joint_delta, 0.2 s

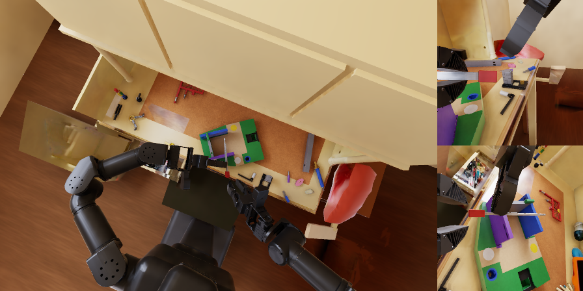R joints 41 -129 -32 -141 -137 -1 -16, 386 -40 177, 40 61 -68, 48 -78 -41, 31. L joints -73 60 -83 -104 -24 -30 -14, 449 28 155, 24 -87 -44, -5 44 -90, 12. Camera 413 46 1126, 11 4 -99, 38 -93 0

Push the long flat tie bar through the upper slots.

R507494497503500495501501 L500500500500500500500488
